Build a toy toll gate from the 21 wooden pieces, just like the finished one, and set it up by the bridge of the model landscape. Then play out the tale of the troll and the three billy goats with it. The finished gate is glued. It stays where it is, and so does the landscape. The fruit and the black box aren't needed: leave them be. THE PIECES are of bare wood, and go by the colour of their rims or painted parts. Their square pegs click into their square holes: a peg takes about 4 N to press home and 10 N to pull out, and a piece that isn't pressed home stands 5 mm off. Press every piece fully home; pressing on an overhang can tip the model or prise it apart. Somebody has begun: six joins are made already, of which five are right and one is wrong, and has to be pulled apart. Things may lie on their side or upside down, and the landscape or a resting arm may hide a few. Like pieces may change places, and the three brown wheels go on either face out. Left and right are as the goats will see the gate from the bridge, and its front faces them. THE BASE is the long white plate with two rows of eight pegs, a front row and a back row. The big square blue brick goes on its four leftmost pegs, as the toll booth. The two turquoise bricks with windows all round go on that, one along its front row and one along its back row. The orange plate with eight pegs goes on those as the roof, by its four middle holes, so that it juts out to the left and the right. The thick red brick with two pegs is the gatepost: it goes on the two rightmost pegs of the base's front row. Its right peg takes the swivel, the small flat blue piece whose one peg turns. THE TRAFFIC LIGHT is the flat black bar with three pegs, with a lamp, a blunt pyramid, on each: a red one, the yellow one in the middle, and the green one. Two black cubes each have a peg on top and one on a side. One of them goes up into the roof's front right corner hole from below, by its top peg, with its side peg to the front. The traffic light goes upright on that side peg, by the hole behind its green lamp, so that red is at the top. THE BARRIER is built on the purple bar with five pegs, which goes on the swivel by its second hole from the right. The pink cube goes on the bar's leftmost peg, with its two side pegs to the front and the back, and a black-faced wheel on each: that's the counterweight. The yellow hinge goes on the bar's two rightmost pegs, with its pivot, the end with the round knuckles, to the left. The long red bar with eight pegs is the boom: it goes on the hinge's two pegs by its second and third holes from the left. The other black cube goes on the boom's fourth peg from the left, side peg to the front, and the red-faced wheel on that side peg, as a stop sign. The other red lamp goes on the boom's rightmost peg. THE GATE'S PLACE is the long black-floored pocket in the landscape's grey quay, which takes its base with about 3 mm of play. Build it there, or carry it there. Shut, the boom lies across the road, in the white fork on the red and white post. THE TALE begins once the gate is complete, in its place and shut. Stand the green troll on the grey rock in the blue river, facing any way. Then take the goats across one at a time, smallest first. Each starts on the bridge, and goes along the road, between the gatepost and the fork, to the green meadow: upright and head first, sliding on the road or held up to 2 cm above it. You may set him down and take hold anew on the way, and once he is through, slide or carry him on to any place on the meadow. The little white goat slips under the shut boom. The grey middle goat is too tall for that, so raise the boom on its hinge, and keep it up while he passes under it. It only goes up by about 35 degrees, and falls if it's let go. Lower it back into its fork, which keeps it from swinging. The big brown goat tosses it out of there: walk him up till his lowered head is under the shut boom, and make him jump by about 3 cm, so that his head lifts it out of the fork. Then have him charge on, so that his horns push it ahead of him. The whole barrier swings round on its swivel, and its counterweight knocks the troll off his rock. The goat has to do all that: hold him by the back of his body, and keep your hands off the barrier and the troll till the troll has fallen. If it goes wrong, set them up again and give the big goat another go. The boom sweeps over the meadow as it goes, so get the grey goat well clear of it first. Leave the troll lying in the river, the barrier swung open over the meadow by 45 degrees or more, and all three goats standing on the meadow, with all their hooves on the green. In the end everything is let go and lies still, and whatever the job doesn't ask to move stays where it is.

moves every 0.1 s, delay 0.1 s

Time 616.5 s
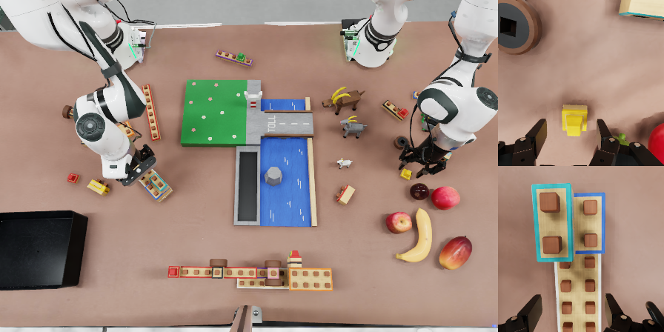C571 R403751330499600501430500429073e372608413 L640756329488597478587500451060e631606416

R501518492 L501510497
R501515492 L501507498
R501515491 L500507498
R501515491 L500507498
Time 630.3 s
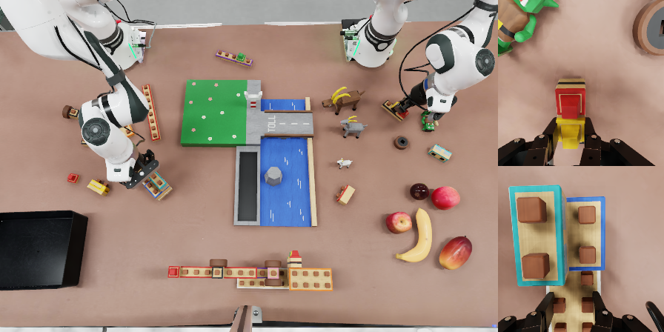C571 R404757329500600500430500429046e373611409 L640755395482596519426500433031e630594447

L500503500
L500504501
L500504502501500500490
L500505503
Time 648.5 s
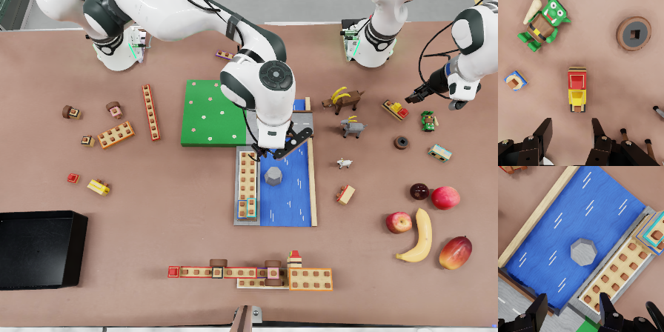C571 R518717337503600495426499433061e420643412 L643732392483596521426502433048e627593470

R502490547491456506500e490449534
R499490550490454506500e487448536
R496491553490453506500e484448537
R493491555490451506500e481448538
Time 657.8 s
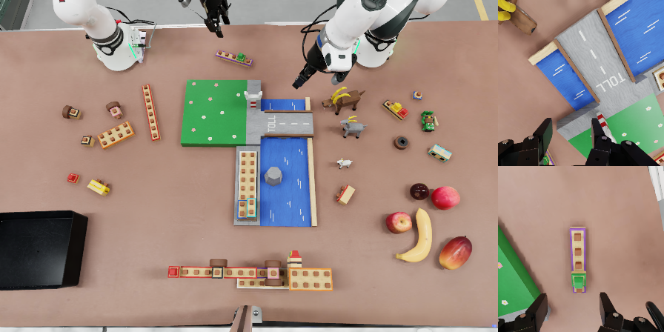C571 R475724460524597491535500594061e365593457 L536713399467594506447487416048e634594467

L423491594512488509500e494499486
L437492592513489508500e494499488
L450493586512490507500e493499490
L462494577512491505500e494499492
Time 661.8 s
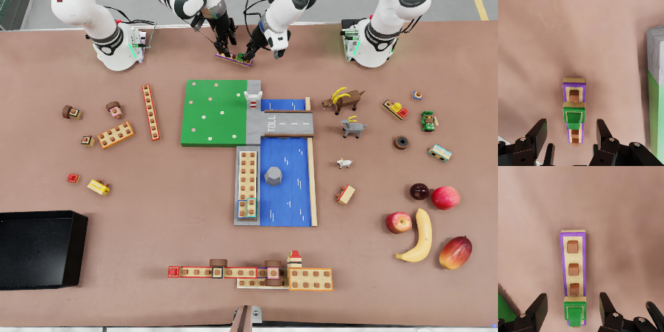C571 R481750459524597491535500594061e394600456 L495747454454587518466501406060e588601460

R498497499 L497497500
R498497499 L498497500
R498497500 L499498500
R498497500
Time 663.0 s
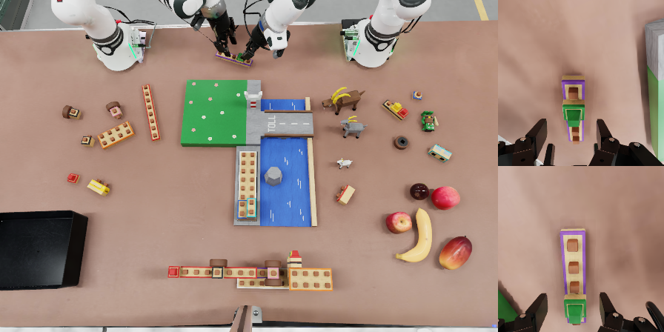C571 R481749459524597491535500594061e393600456 L494746454454587518464500407060e588601460

hold
hold
hold
hold
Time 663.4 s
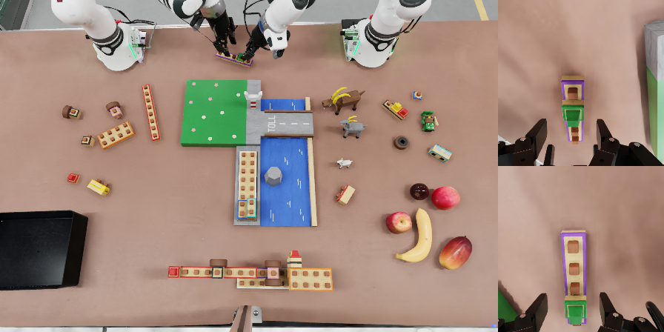C571 R480749459524597491535500594061e393599456 L494746454454587518465500406060e588601460

R503510498 L495507502
R506518497 L492514504
R508523497 L489519505501500500500
R511528498 L487523505
R514528500 L487525505
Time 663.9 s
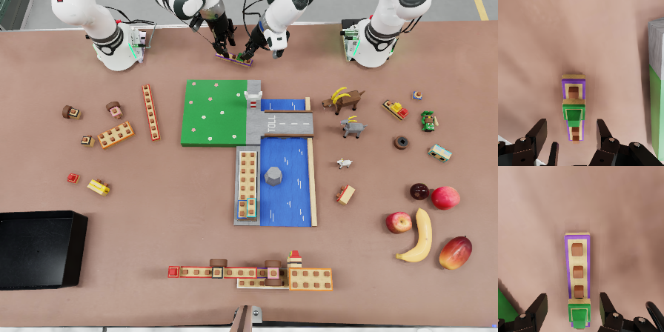C571 R479750457524597490535501594061e394600456 L493748455453586518465500406060e587602460

R516527501 L488523504
R515525501 L489521504
R514523501 L490518504
R513519501 L492514504
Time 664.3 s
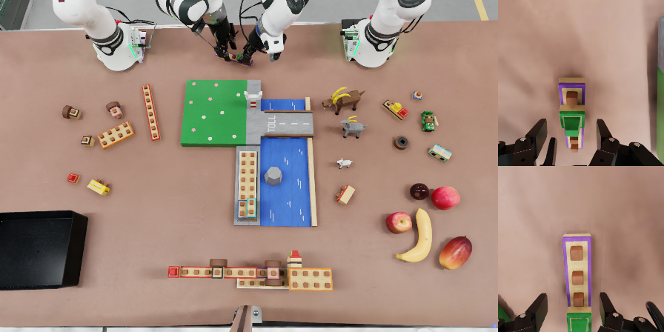C571 R480755457523597490535501593061e399602456 L491752455453587518465500406060e582605461

R512518501 L492513504
R512518501 L493513504
R512517501 L493513504
R511516501 L495512504
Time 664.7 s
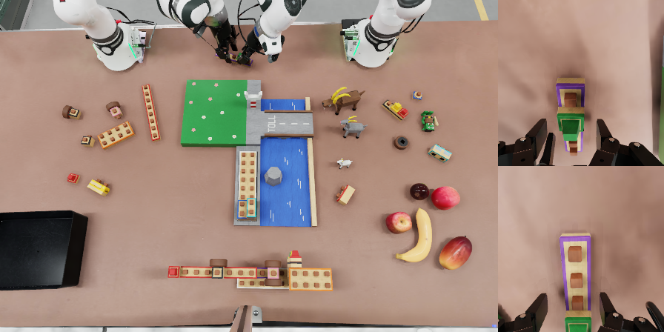C571 R481758457523597490536501593061e402604457 L489754455453587518465500406060e580606461

R510514501 L496510503
R509512501 L496509503
R509511501 L497507503
R509511501 L497507503
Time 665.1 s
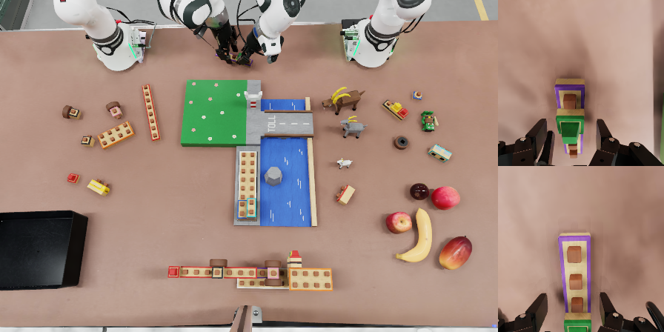C571 R482758457523597490535501594061e403605457 L489755456453587518465500406060e578607461

R508511501 L498507502
R505509501 L498505501
R503506501 L499503500
hold
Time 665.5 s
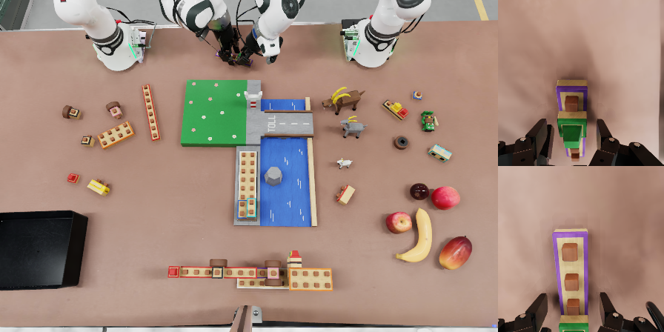C571 R484761457524597491535500594061e406607458 L488757456454587519465501406060e577608461

R500498500
R499496499
R498496499
R498496499
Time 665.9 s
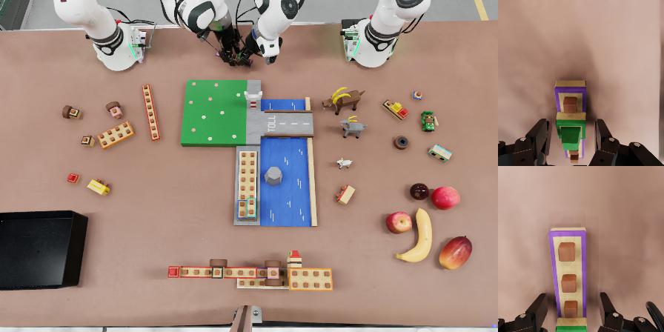C571 R484762457524597491535500594061e407607458 L488757456454587518465501406060e577608462

R498496500
R498496500
R498496500
R498496500
R498496500
R497498500
R496499500
R496500500
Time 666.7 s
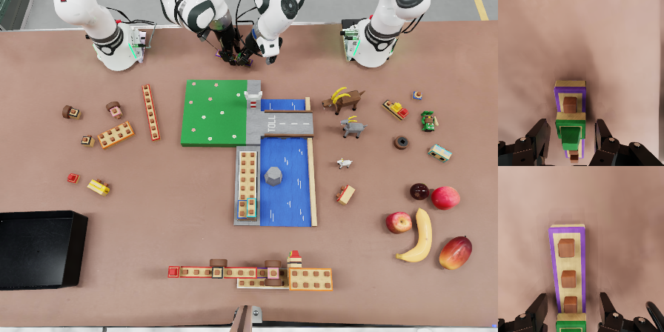C571 R485761457524597491535500594061e407607458 L488757456454587518465501406060e577608462

R497500499
hold
hold
hold
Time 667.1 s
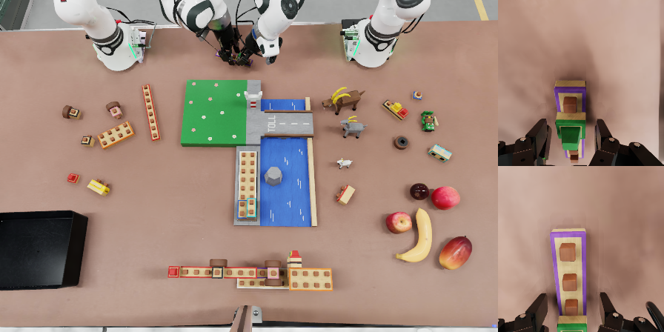C571 R484761458524597491535500594061e406607458 L488757456454587518465501406060e577608462

R500500499500501500460 L501499500500500501460
R500500499500501500460 L501499500500500500460
R500500499500501500460 L501500500500500500460
R500500499500501500460 L501500500500500500460
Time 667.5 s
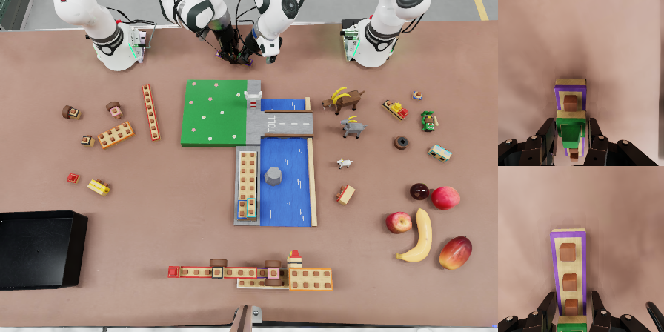C571 R484761458524597491535500594037e406607458 L488757456453586518465501406037e577608462

R500501499500501500469 L502501500500500500470
R500501499500501500469 L502501500500500500470
R500501499500501500469 L502501500500500500470
hold
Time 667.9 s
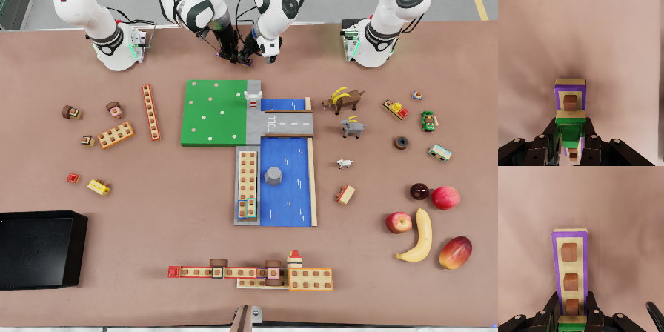C571 R484761457524597491535500594031e406607458 L488757456453586518465501406031e577608462

hold
hold
hold
hold
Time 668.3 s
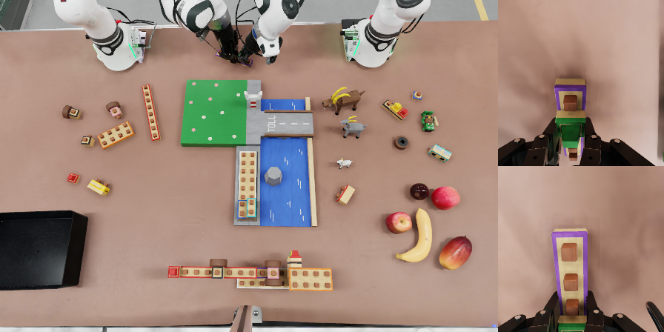C571 R484761457524597491535500594031e406607458 L488757456453586518465501406031e577608462

hold
hold
hold
hold
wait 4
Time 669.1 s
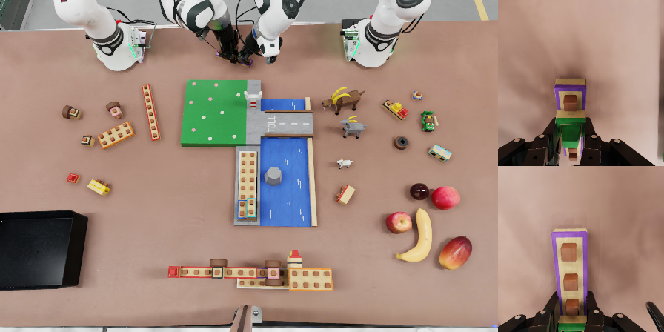C571 R484761457524597491536499593031e406607458 L488757456453586518465501406031e577608462

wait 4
R496507499500500502490 L500499500
R491514499500500503490 L499497500
R490515499500500504490 L497494500500500501490
R490516499499500504490 L496491500
R489516499500500504490 L494489500
R489516499500500504490 L492486500500500503490
R489516499500500504490 L491484501500500503490
R489516499500500504490 L490482501500500503490
R489516499500500504490 L488480500500500504490
R489516499500500504490 L487478500500499504490
R489516499500500504490 L486475501500499505490
R489516499500500504490 L485473501501499505490
R489516499500500504490 L483471501501499506490
R489516499500500504490 L481469501501499506490
R488516499500500504490 L480469501501499506490
R488516499500500504490 L479467501501499507490
R488516499500500504490 L477465501501499507490
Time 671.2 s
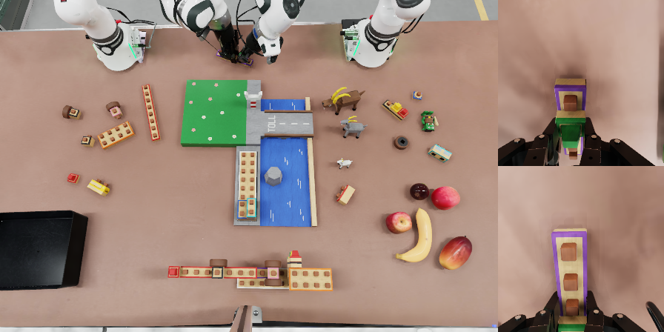C571 R484761457524597491536499593031e406607458 L488756456453586518465501406031e578607462

R488516499500500504490 L477465501501499507490
R489515500500500504490 L479468501501500506490
R489515500500500504490 L480474500500499505490
R489515500500500504490 L485483498500499503490
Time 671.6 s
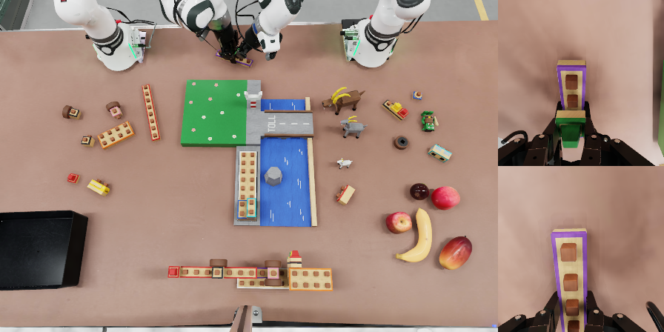C571 R484761457524597491536500593031e406607458 L486750457449584519465500406031e581605461

R489515500500500504490 L487489497
R489515500500500504490 L487491496
R489515500500500504490 L487492496
R489515500500500504490 L487492496
R489515500500500504490 L487492496
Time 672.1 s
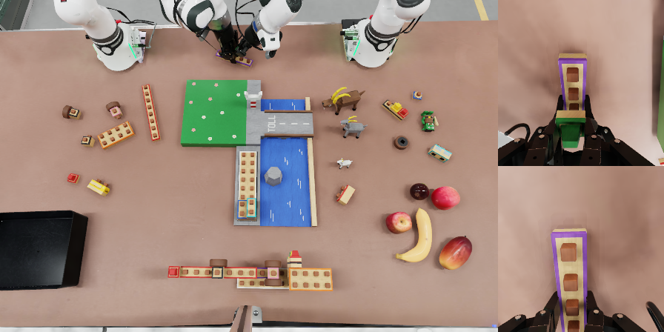C571 R484761457524597491536500593031e406607458 L486748457448584519465499406031e582605461

R489515500500500504490 L488493496
R489515500500500504490 L488494497
R490515500500500504490 L489495498
R490515500500500504490 L489496499
